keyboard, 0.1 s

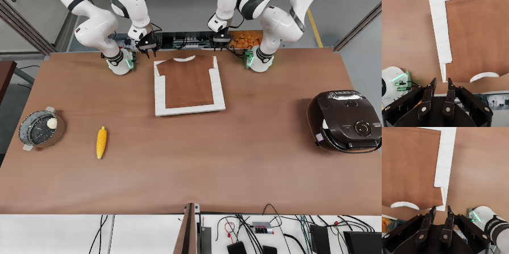R -260 822 769, 0 100 -1, -97 0 -24, 36. L 160 818 811, 0 100 -1, -100 0 5, 36. Camera 1052, -1 94 33, 100 1 0

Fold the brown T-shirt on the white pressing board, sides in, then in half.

R> f8 s3 L> f8 s1
